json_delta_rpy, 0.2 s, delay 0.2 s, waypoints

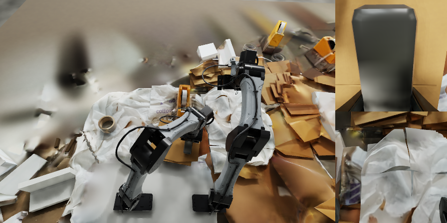R 489 -263 279, 52 -1 -85, -1 -100 1, 98. L 283 -83 94, 8 -1 -100, -19 -98 0, 40. Camera -93 41 916, 55 -1 -83, 2 -100 2

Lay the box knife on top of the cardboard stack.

{"right": {"position": {"x": -0.6, "y": 0.6, "z": 0.1}, "rotation": {"roll": 0.3, "pitch": 0.1, "yaw": -0.2}}, "left": {"position": {"x": -4.1, "y": 4.0, "z": -13.0}, "rotation": {"roll": 0.3, "pitch": 0.7, "yaw": 0.0}, "grip": 0.33}}
